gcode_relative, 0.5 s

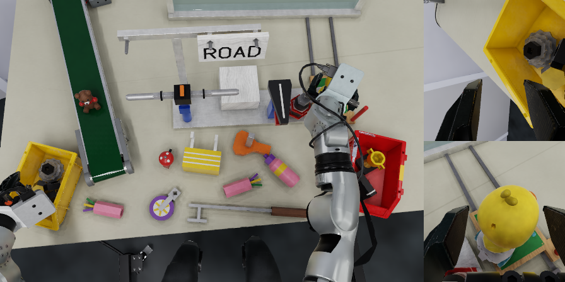R 482 -274 105, 77 -42 -48, -48 -88 0, 71. L 262 394 124, 80 7 -60, -57 -24 -78, 36. Camera 138 14 821, 28 0 -96, -2 -100 0

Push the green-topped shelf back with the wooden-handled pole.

T1 G91 G1 X-24.1 Y11.4 Z14.8 A0.1 B-0.1 C0.1 S71.2
T2 G91 G1 X0.0 Y0.0 Z0.0 A0.0 B0.0 C0.0 S36.8
